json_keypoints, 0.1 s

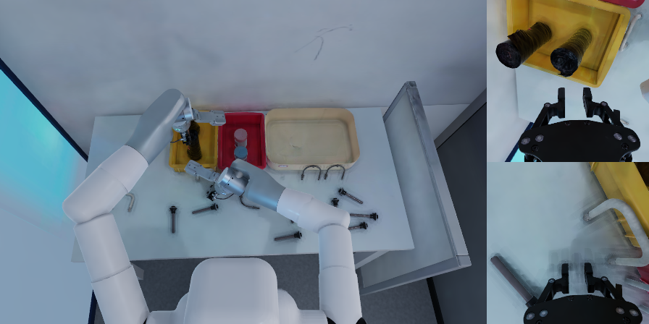R 484 113 24, 24 36 -90, 90 -44 7, 20. L 603 184 235, 29 4 -96, -93 -22 -29, 22. Camera 10 -15 1262, 43 1 -90, 1 -100 0
{"right": {"points": [455.0, 69.7, 132.1, 466.2, 121.5, 22.6, 501.9, 104.2, 25.3]}, "left": {"points": [568.5, 178.9, 350.1, 583.3, 179.6, 229.2, 622.2, 189.0, 241.2]}}

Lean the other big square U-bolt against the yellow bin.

{"right": {"points": [461.3, 53.9, 137.6, 467.0, 99.5, 24.9, 504.4, 84.7, 28.1]}, "left": {"points": [564.7, 208.2, 347.9, 577.7, 209.3, 226.7, 617.3, 220.1, 238.6]}}
